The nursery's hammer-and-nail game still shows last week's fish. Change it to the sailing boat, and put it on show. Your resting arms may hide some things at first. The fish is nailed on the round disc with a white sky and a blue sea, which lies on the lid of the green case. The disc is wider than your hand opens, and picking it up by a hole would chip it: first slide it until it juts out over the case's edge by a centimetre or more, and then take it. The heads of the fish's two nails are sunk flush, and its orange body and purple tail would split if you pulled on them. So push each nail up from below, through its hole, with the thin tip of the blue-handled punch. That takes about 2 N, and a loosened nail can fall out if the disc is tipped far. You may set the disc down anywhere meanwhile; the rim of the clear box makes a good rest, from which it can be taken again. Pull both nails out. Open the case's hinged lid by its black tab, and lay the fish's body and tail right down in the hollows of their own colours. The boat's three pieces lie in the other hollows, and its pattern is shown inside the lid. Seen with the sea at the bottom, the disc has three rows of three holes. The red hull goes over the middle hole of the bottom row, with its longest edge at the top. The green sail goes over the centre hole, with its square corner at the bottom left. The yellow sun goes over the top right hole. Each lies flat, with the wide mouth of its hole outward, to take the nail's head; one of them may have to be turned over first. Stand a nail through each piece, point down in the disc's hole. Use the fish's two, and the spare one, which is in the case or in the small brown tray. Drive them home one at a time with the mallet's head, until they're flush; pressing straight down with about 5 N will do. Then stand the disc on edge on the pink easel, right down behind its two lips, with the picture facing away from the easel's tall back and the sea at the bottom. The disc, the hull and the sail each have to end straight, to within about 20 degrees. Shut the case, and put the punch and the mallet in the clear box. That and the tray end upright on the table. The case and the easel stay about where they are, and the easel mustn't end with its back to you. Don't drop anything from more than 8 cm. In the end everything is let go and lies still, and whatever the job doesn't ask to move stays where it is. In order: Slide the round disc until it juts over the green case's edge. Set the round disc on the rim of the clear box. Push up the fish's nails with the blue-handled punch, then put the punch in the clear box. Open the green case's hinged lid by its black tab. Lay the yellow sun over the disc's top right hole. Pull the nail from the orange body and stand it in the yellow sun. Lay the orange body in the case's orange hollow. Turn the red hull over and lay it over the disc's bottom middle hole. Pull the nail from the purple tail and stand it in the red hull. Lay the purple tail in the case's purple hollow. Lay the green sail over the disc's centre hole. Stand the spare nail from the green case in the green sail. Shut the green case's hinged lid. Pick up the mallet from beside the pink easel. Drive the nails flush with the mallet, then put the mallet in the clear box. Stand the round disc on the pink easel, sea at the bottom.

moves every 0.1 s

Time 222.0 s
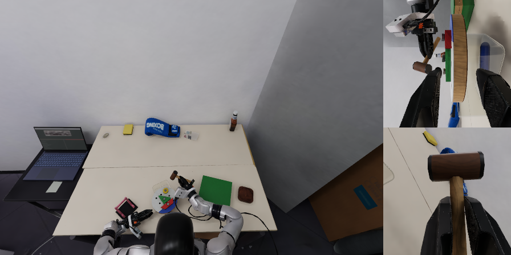C547 R484721361440506579544419539013e549704303 L449737321590502543499600500034e413706272

R493493494513487489490e505495499
R492492494513486489490
R493494495513486488490
R489494493513486489490
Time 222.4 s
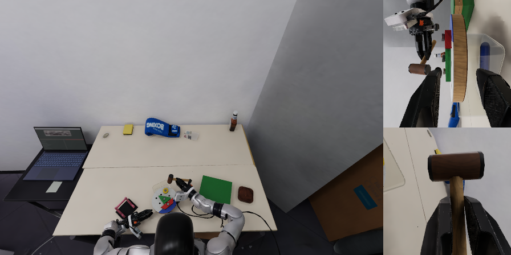C547 R479720357426505567525409534013e550702304 L449737321590502543499600500034e413706272

R487495492513486489490
R488496493513486489490
R489497494513486489490
R491500495512488490490
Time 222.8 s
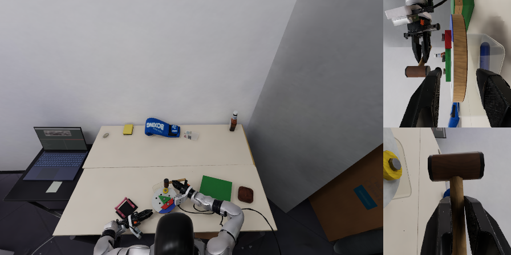C547 R474720353415507553506403523013e549699306 L449737321590502543499600500034e413706272

R492501496510490491490
R495501498508493494490
R498501501506496496490
R500502503504499498490
